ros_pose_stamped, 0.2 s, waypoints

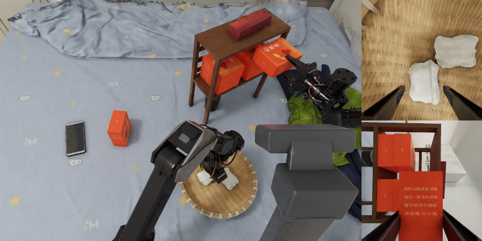R 556 -195 328, 86 50 1, -1 0 100, 49. L 287 61 45, 2 5 -100, -83 -56 -4, 62. Camera 0 194 876, 53 -4 -85, -4 -100 2
right_pose: {position: {x: 0.5558, y: -0.1948, z: 0.3277}, orientation: {x: 0.348, y: 0.611, z: 0.616, w: 0.356}}
right_gripper: {position: 0.0489}
left_pose: {position: {x: 0.2873, y: 0.0607, z: 0.0452}, orientation: {x: -0.884, y: 0.467, z: 0.006, w: 0.027}}
left_gripper: {position: 0.0619}

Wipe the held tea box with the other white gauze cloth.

right_pose: {position: {x: 0.5832, y: -0.1785, z: 0.3228}, orientation: {x: 0.347, y: 0.611, z: 0.617, w: 0.354}}
right_gripper: {position: 0.0047}
left_pose: {position: {x: 0.2904, y: 0.0570, z: 0.0788}, orientation: {x: -0.886, y: 0.464, z: -0.009, w: 0.023}}
left_gripper: {position: 0.0644}
